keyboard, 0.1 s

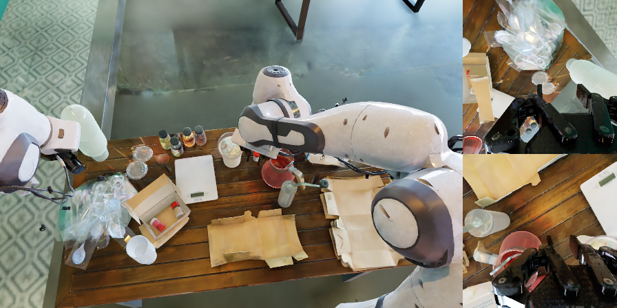R 59 894 492, -12 98 -18, -92 -4 39, 33. L -440 731 408, -8 97 23, -71 -22 67, 58. Camera 1053, -2 87 50, 100 2 0

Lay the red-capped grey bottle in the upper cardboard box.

R> d4 f4 w14 k1 e2 l1 L> x1
